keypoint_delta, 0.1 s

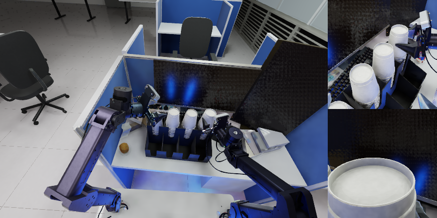R 277 589 479, -33 3 95, 95 0 33, 72. L -7 437 404, 82 36 45, 48 -1 -88, 87. Camera 869, 2 74 68, 100 -3 0

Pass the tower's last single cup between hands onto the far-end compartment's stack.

R500503499487500496512498505 L500500500502500496498500504
